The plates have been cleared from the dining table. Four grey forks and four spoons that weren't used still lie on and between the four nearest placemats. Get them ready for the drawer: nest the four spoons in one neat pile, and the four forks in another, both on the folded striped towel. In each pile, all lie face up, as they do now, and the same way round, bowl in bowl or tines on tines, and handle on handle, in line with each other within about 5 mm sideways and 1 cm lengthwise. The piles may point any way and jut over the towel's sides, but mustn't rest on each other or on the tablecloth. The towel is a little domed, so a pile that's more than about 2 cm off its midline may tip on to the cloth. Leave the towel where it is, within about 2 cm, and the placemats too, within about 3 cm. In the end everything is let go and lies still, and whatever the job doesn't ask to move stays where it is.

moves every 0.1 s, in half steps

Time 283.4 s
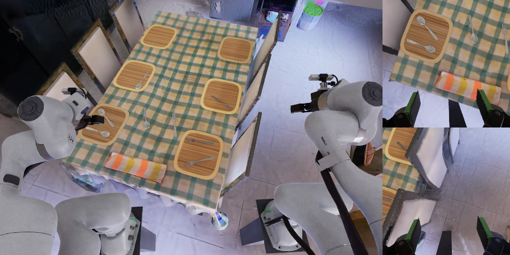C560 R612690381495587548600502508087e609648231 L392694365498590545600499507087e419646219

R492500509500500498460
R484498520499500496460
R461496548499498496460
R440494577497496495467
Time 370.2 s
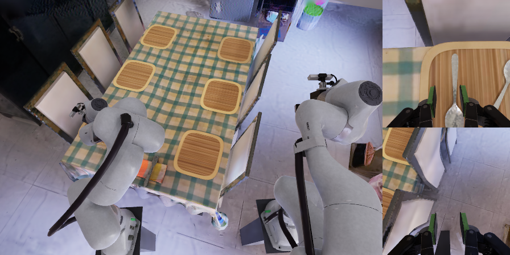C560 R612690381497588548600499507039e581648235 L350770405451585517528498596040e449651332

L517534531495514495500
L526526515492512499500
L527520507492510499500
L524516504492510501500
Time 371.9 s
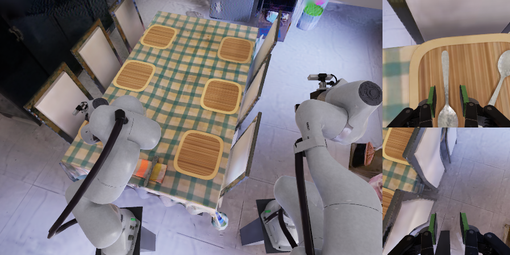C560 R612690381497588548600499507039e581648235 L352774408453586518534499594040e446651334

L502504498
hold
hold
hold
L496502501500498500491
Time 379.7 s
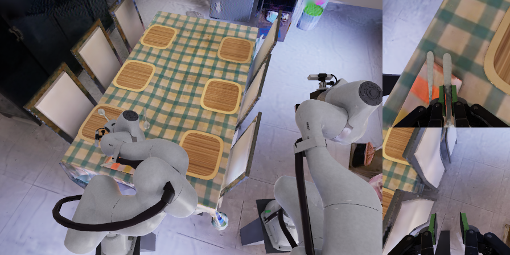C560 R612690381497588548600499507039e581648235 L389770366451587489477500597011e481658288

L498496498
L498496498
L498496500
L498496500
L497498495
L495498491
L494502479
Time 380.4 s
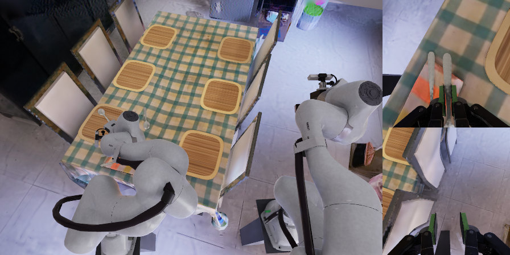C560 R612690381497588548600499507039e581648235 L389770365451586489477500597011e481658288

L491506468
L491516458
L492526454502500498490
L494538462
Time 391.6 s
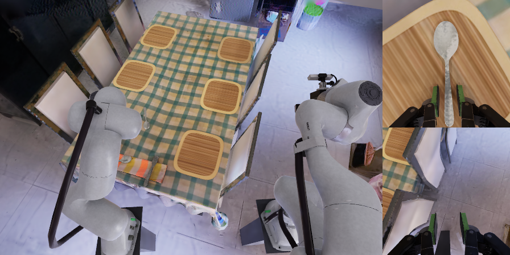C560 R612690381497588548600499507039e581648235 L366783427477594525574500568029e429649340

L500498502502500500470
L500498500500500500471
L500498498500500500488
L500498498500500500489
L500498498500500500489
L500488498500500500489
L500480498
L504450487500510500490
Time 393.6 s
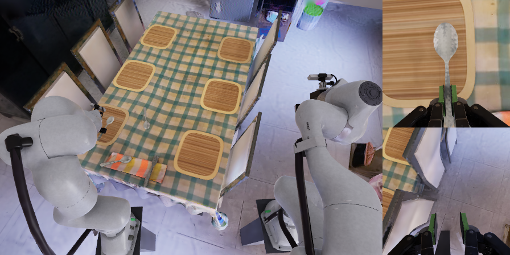C560 R612690381497588548600499507039e581648235 L371767396511595530592502462011e407625308

L563468357501614492490
L561478354501614494490
L558488354499612496490
L553498367499600496490
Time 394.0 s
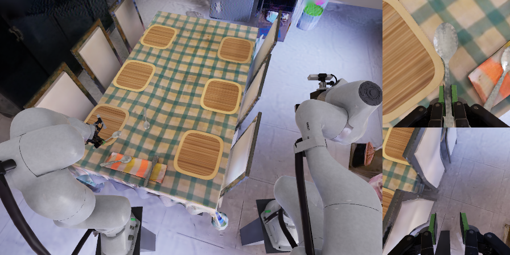C560 R612690381497588548600499507039e581648235 L376766378526595519556501417011e404622297

L549508381499588496490
L542514410499562496490
L534516431498542498490
L527510452496524497490
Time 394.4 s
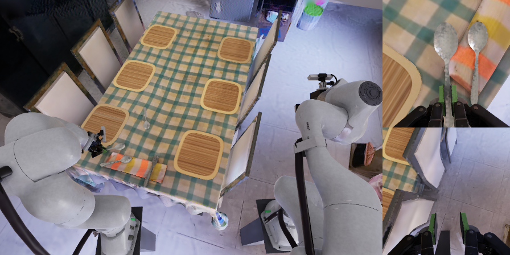C560 R612690381497588548600499507039e581648235 L380769368531594511529502404011e403621294

L523502463496516497490
L520500469496510497490
L517498470494508497490
L517498470494506497490
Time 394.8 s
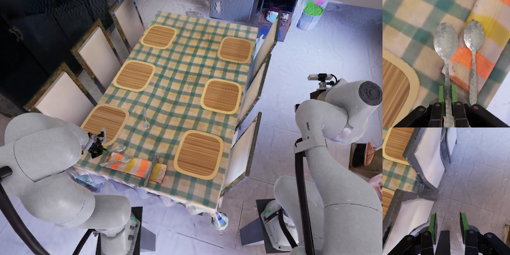C560 R612690381497588548600499507039e581648235 L380769367532594511526502404011e403621294

L517498470494506497490
L517498470494506497490
L517498470494506497490
L517498470494506497490
L517498470494506497490
L516496476
L515494486
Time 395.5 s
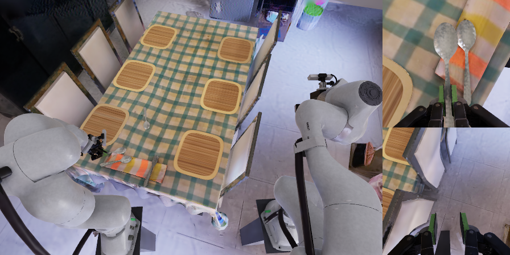C560 R612690381497588548600499507039e581648235 L381770364533594507524499403011e403621294

L513490494
L511490498
L508490499
L508490499
L508490499
L508490499
L508490499
L508490499
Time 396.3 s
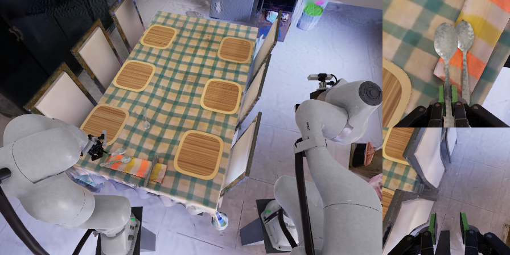C560 R612690381497588548600499507039e581648235 L381770364533594507523499403011e403621293

L508492499
L506494499
L504496499
hold
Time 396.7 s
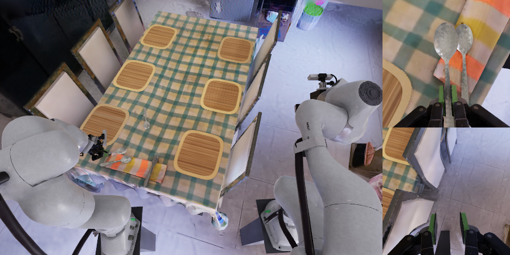C560 R612690381497588548600499507039e581648235 L382769364533594508523500403011e403621291

hold
hold
hold
L502502498
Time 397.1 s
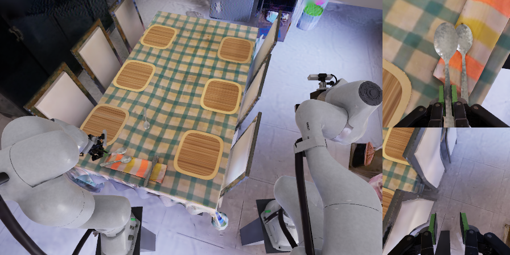C560 R612690381497588548600499507039e581648235 L382769363533594508524500403011e403621291

L505504495
L511508484
L517510474
L522518467502502500490
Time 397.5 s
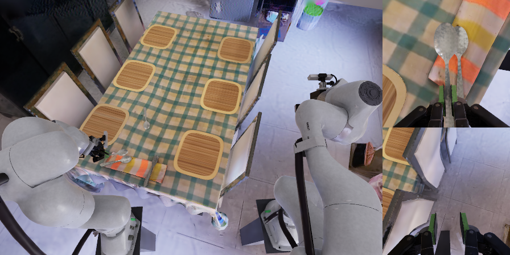C560 R612690381497588548600499507039e581648235 L384770361534594506524498403011e403621290

L524526464
L519534471
L513540482
L505536495506502501490
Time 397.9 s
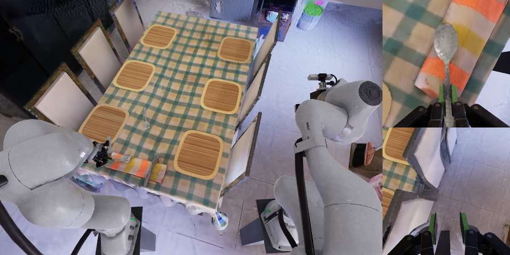C560 R612690381497588548600499507039e581648235 L389774356534594506523498403011e403620290

L496534501
L489530502
L485528504
L483526503
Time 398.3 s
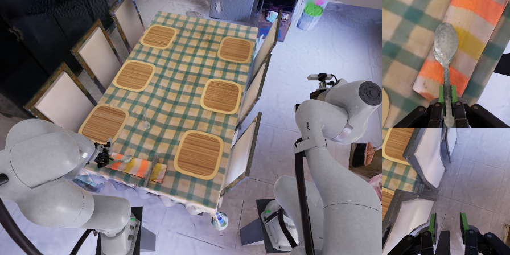C560 R612690381497588548600499507039e581648235 L390775356535593507523499403011e403621290

L483524503
L483522505
L483522505
L483522505
L483522505
L483522505
L487522504
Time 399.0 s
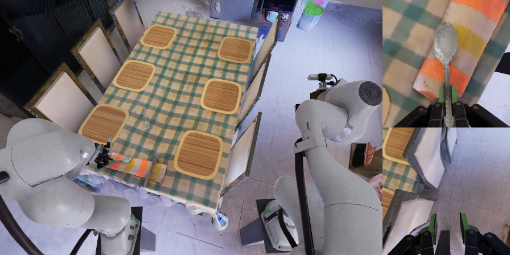C560 R612690381497588548600499507039e581648235 L389776356534594508523500403011e403621292

L489518502
L493512505
L495506507
L497502508
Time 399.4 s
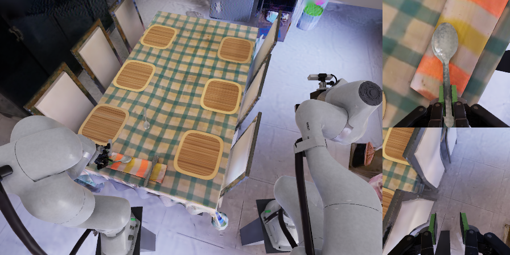C560 R612690381497588548600499507039e581648235 L388777355533594507522499403011e404621294

L499500508
L499500508
L499500508
L499500508
L499502506
L499502506
L499502506
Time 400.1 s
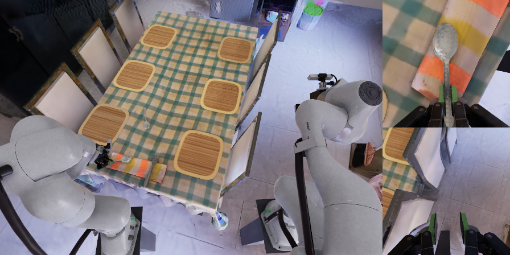C560 R612690381497588548600499507039e581648235 L388777356533594507522499403011e404621295

L499502504
L499502504
L499502504
L499502504
L499502504500500500529
L499502504500500500529
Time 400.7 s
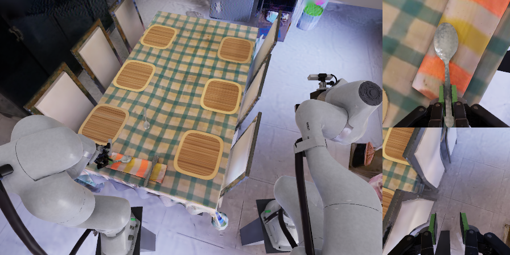C560 R612690381497588548600499507039e581648235 L388777356533594507523500403017e404621295

L500502502500500500529
L500500502500500500517
hold
hold
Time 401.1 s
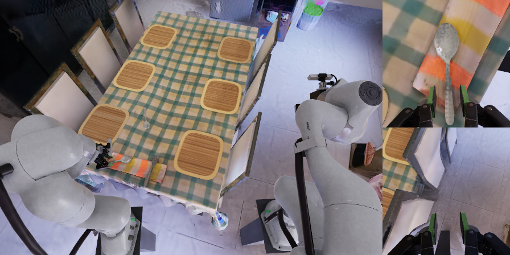C560 R612690381497588548600499507039e581648235 L388777356533594507523500403040e404621295

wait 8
L500488498
L500478498
L508450514499508504500
L514424527499516508500
L535414567499536518500
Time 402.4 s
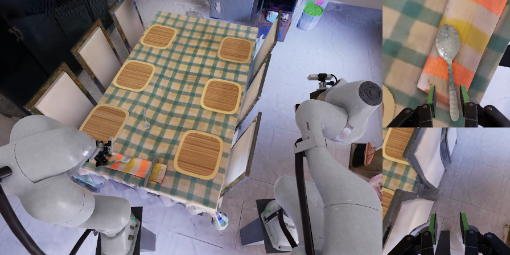C560 R612690381497588548600499507039e581648235 L388774359530595503515498401040e404621293

L552414598502554527500
L563434620504568533500
L567456631503576539500
L564478635507580542500
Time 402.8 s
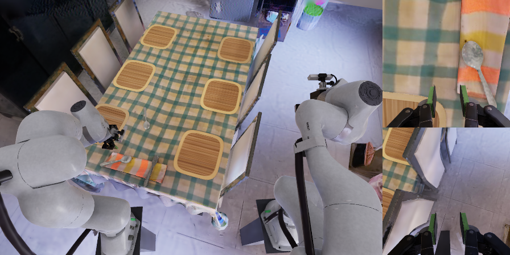C560 R612690381497588548600499507039e581648235 L399764378515599499478503402040e408621293

L556498637509580544500
L548512644513580543500
L545518650519580542500
L547522652524580539500
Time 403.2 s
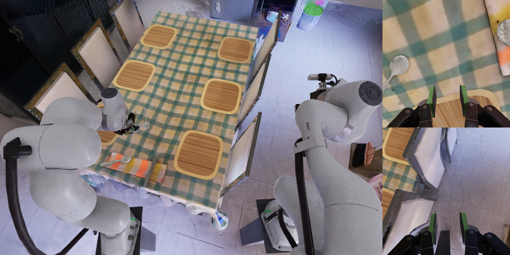C560 R612690381497588548600499507039e581648235 L409764399495600506439502421040e413624305

L547522654528582535500
L547524652531584530500
L547526652534584526500
L538530636533574522500
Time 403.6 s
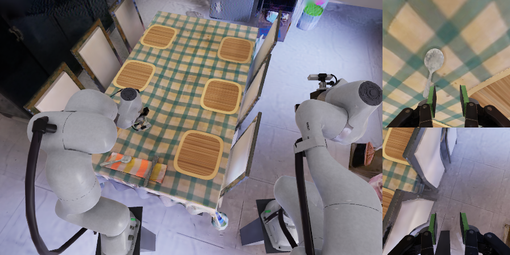C560 R612690381497588548600499507039e581648235 L420769420489596527411503454040e419630319

L530532621529566519500
L515532588522546514500e515550567
L506526562514532511500e510540550
L496510538509516508500
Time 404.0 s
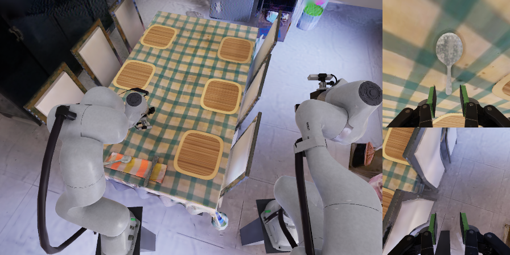C560 R612690381497588548600499507039e581648235 L425776432492592538403501477040e422638330

L490496523508508503500
L487484514506504503500
L486480508506502503500
L487480506
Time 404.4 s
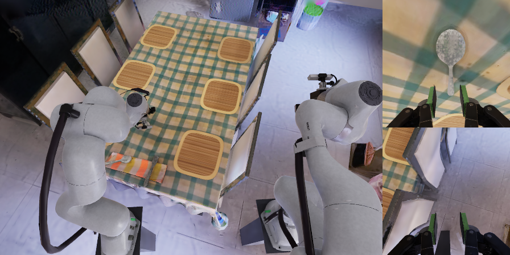C560 R612690381497588548600499507039e581648235 L425777434492592539402501478040e423639332

L487482506
L489482504
L491482505
L491482505
L491482505
L489482504
L489482504
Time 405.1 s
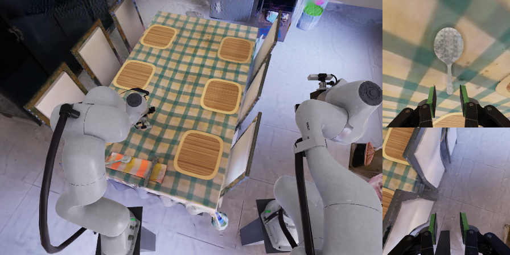C560 R612690381497588548600499507039e581648235 L424776434492591540402500479040e423639332

L491484503
L496486501
L498486502
L498488500
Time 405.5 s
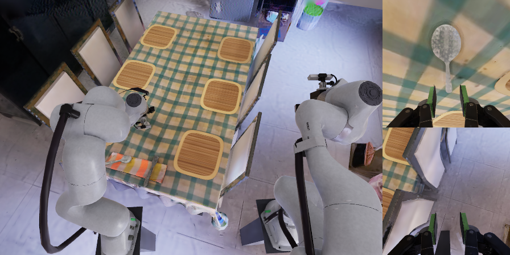C560 R612690381497588548600499507039e581648235 L423776435491591541402500479040e423639332

L498488500
L498490498
L498490498
L498490498
L498490498
L496490497
